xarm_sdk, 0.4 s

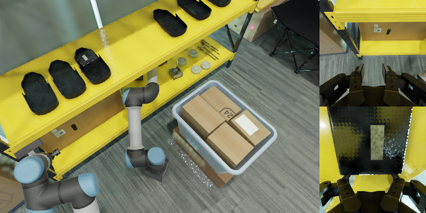R 488 -993 27, 4 -12 -99, 94 35 0, 63. L 370 72 618, 43 -24 -87, -49 -87 0, 35. Camera -183 142 1503, 19 -48 -86, -93 -38 0
right.set_servo_cartesian([488.4, -993.1, 26.7, -179.8, 7.5, 110.6])
right.set_gripper_position(630)
left.set_servo_cartesian([369.7, 71.5, 618.3, -180.0, -29.8, -29.1])
left.set_gripper_position(349)

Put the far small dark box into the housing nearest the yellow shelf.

right.set_servo_cartesian([481.6, -949.4, 29.2, -180.1, 6.2, 125.7])
right.set_gripper_position(634)
left.set_servo_cartesian([369.8, 71.5, 618.5, -179.9, -29.7, -29.1])
left.set_gripper_position(353)
